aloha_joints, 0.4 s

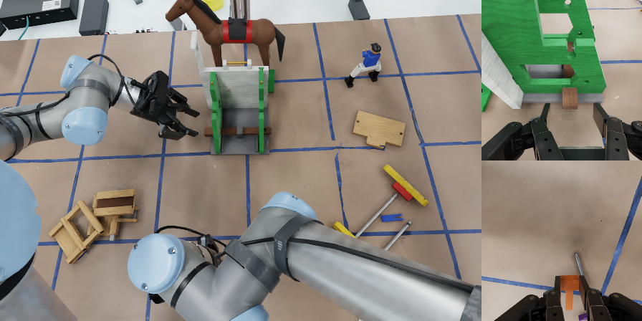R joints 141 -75 115 -124 -99 -50, 232 62 66, 3 -17 -98, 98 20 0, 25. L joints -83 -121 -102 -56 46 103, 608 135 70, -2 -71 -70, -100 3 1, 56. Camera 175 -20 791, 40 4 -91, -2 -100 -5
[-1.440, -2.105, -1.789, -0.982, 0.794, 1.793, 0.64, 2.464, -1.305, 2.008, -2.168, -1.721, -0.866, 0.29]

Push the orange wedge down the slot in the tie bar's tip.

[-1.440, -2.105, -1.789, -0.982, 0.794, 1.793, 0.64, 2.407, -1.298, 1.994, -2.132, -1.669, -0.941, 0.00]
